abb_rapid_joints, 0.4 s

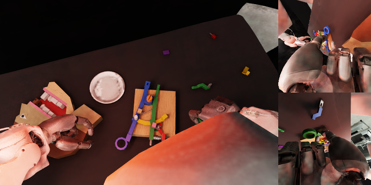R joints -19 -60 74 134 -134 18 -19, 267 -177 96, 3 16 -99, -100 -4 -4, 11, tips -48 -83 193, -46 -102 194, -28 -77 96, -8 -81 89, 9 -88 81. L joints 108 -66 -42 107 -66 12 2, 350 158 121, -42 -46 -79, 91 -14 -40, 22, tips -52 77 194, -50 109 194, -29 79 95, -10 81 92, 9 87 82. Camera 186 62 801, 34 -14 -93, -37 -93 0
T_ROB_R: MoveAbsJ [-19.2,-59.6,74.2,134.4,-133.7,17.8,-18.9], vmax, fine, tool0;
T_ROB_R: g_MoveTo 10.9;
T_ROB_R: Set_thumb [-47.5,-83.2,192.8];
T_ROB_R: Set_index [-45.8,-102.0,193.9];
T_ROB_R: Set_middle [-28.1,-76.8,96.2];
T_ROB_R: Set_ring [-8.0,-81.2,89.4];
T_ROB_R: Set_little [9.5,-88.5,80.7];
T_ROB_L: MoveAbsJ [108.2,-66.2,-41.6,107.0,-66.4,11.7,1.6], vmax, fine, tool0;
T_ROB_L: g_MoveTo 21.9;
T_ROB_L: Set_thumb [-51.9,77.3,193.6];
T_ROB_L: Set_index [-50.1,108.7,194.1];
T_ROB_L: Set_middle [-28.7,78.7,95.4];
T_ROB_L: Set_ring [-9.7,80.8,91.6];
T_ROB_L: Set_little [8.8,87.5,81.6];

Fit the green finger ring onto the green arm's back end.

T_ROB_R: MoveAbsJ [20.0,-51.5,50.6,130.3,-138.4,39.1,-1.5], vmax, fine, tool0;
T_ROB_R: g_MoveTo 0.0;
T_ROB_R: Set_middle [-28.0,-76.6,96.3];
T_ROB_L: MoveAbsJ [111.5,-62.5,-39.2,99.1,-38.8,27.5,-13.8], vmax, fine, tool0;
T_ROB_L: g_MoveTo 23.8;
T_ROB_L: Set_thumb [-51.7,77.6,193.5];
T_ROB_L: Set_middle [-28.7,78.7,95.3];
